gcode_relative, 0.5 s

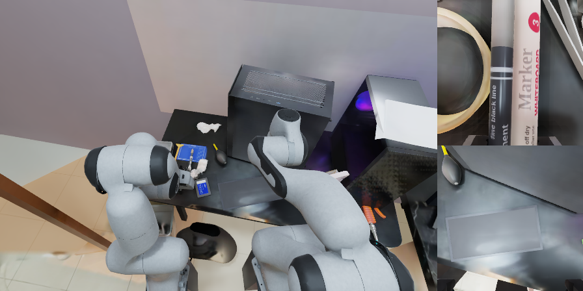R 330 -234 309, 1 2 -100, -2 -100 -2, 78. L 362 202 31, 0 0 -100, -14 -99 0, 31. Camera -157 12 1159, 56 -4 -83, -7 -100 -1

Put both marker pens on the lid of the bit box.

T2 G91 G1 X54.7 Y30.5 Z37.3 A0.0 B0.0 C0.0 S27.4
